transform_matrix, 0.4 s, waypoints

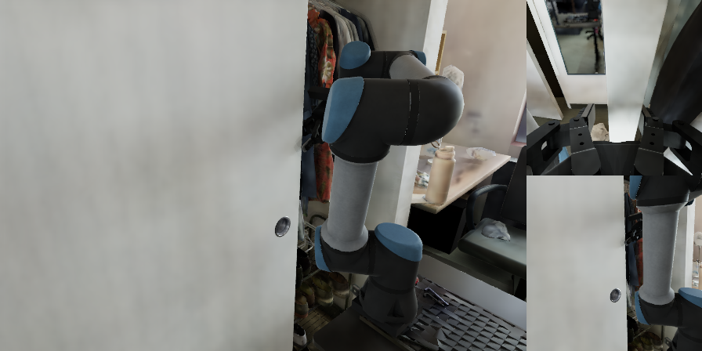R 289 75 429, -2 87 -50, 100 3 0, 47. Camera -342 732 702, 71 -59 -38, -64 -77 0
matrix: -0.017 1.000 -0.020 0.289 0.498 0.026 0.867 0.075 0.867 0.005 -0.498 0.429; gripper: 0.047

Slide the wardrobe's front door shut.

matrix: -0.017 1.000 -0.019 0.288 0.498 0.025 0.867 0.069 0.867 0.006 -0.498 0.429; gripper: 0.048
